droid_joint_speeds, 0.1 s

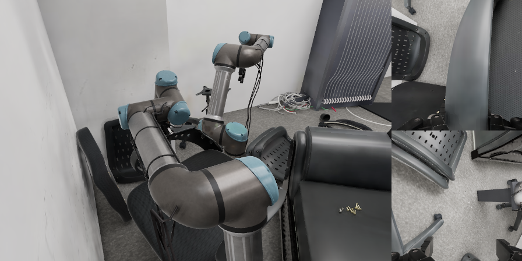R joints -10 -57 60 -61 -92 268, 25 -1040 551, 5 53 -85, 11 84 53, 88. L joints -144 -108 -73 -75 94 -105, 303 -166 657, 19 -16 -97, -76 60 -25, 51. Camera -29 683 1322, 17 -80 -57, -98 -21 0

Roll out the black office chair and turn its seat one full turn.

[0.00, 0.00, 0.00, 0.00, 0.00, 0.00, 0.00, 0.07, 0.05, -0.07, 0.01, 0.04, -0.17, 0.88]
